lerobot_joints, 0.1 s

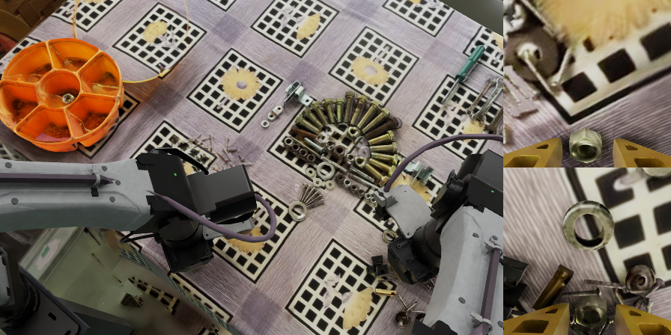R joints 5 127 97 -61 0 -63, 416 -196 19, -1 0 -100, 93 -38 -1, 25. L joints -33 97 53 -47 0 -2, 225 87 16, -1 0 -100, -50 -87 0, 28. Camera 154 -91 749, 29 23 -93, 61 -79 0
{"right_j1.pos": 4.6, "right_j2.pos": 127.1, "right_j3.pos": 96.7, "right_j4.pos": -60.7, "right_j5.pos": 0.2, "right_j6.pos": -63.0, "right_grip.pos": 26, "left_j1.pos": -33.0, "left_j2.pos": 96.7, "left_j3.pos": 52.9, "left_j4.pos": -47.2, "left_j5.pos": 0.4, "left_j6.pos": -2.4, "left_grip.pos": 30}

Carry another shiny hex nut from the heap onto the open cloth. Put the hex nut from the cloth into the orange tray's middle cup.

{"right_j1.pos": 4.6, "right_j2.pos": 126.8, "right_j3.pos": 95.6, "right_j4.pos": -60.1, "right_j5.pos": 0.6, "right_j6.pos": -62.9, "right_grip.pos": 26, "left_j1.pos": -33.0, "left_j2.pos": 96.7, "left_j3.pos": 52.9, "left_j4.pos": -47.2, "left_j5.pos": 0.4, "left_j6.pos": -2.3, "left_grip.pos": 30}
